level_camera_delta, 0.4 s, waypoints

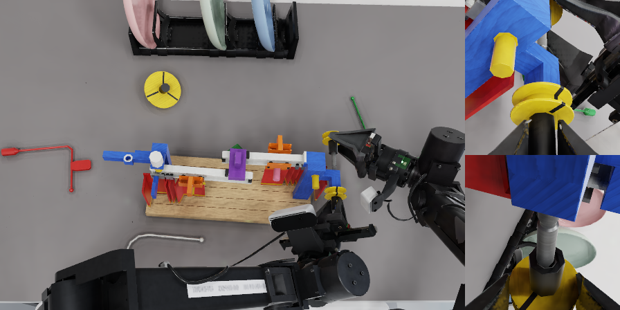R 230 709 363, -79 28 55, -32 -95 1, 38. L 213 709 233, 40 36 84, 72 -69 -4, 15. Camera 853, 4 91 42, 100 -4 0

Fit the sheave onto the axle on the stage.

R500500494500500500462 L500500500500500500485
